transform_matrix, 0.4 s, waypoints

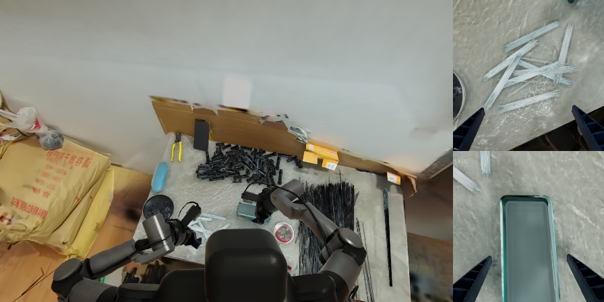R 398 -151 38, 9 33 -94, 97 -25 0, 91. L 290 134 131, 32 -25 -91, -62 -79 0, 101. Camera -12 15 1313, 49 -3 -87, -4 -100 2
right matrix: 0.235 0.968 0.090 0.398 0.910 -0.252 0.330 -0.151 0.342 0.004 -0.940 0.038; gripper: 0.091
left matrix: 0.721 -0.616 0.317 0.290 -0.563 -0.788 -0.251 0.134 0.404 0.003 -0.915 0.131; gripper: 0.101

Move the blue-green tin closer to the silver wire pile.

right matrix: 0.234 0.968 0.088 0.397 0.910 -0.250 0.331 -0.151 0.342 0.002 -0.940 0.026; gripper: 0.089
left matrix: 0.721 -0.616 0.317 0.289 -0.563 -0.788 -0.251 0.133 0.404 0.003 -0.915 0.131
